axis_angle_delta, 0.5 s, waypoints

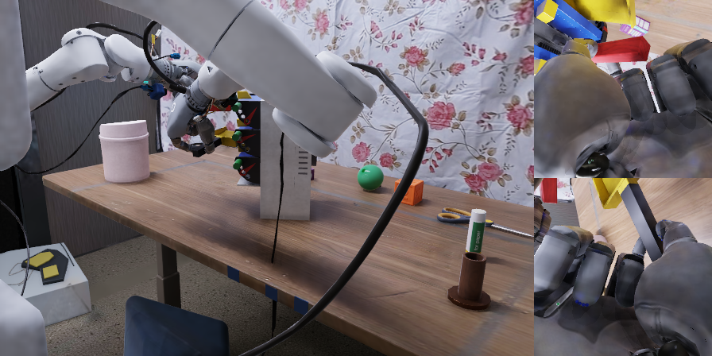R 421 104 157, 74 18 -65, 18 -98 -6, 16, tips -54 -155 227, -53 -178 227, -25 -142 131, -7 -151 124, 12 -154 121. L 529 146 239, 41 -49 -77, 78 62 1, 14, tips -51 153 224, -51 176 225, -20 145 129, -1 149 123, 18 154 119. Camera -250 -674 394, 72 63 -28, 66 -75 0

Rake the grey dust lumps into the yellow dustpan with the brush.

right position: 0.0 0.0 0.0; gripper: 0.0; middle: 0.0 0.0 0.0
left position: -1.6 2.3 -1.7; rotation: 0.14 0.94 0.30 0.4; gripper: 0.0; thumb: 0.0 0.0 0.0
